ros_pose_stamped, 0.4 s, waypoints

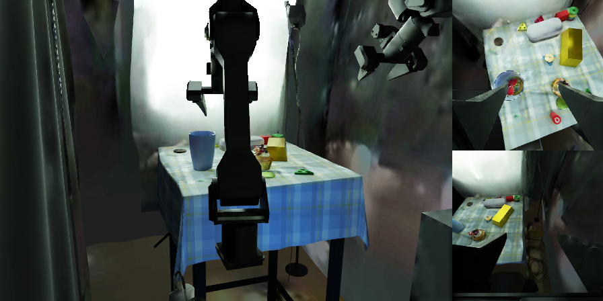R 348 -250 269, 75 0 -67, -1 -100 -1, 86. L 473 145 169, 49 -14 -86, -28 -96 0, 86. Camera -508 422 308, 93 -27 -24, -28 -96 0
right_pose: {position: {x: 0.3479, y: -0.2497, z: 0.2690}, orientation: {x: -0.913, y: 0.010, z: -0.409, w: 0.004}}
right_gripper: {position: 0.0860}
left_pose: {position: {x: 0.4730, y: 0.1452, z: 0.1694}, orientation: {x: 0.955, y: -0.137, z: 0.262, w: 0.036}}
left_gripper: {position: 0.0860}

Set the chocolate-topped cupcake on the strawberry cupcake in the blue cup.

left_pose: {position: {x: 0.4290, y: 0.0510, z: 0.0862}, orientation: {x: 0.932, y: -0.210, z: 0.290, w: 0.061}}
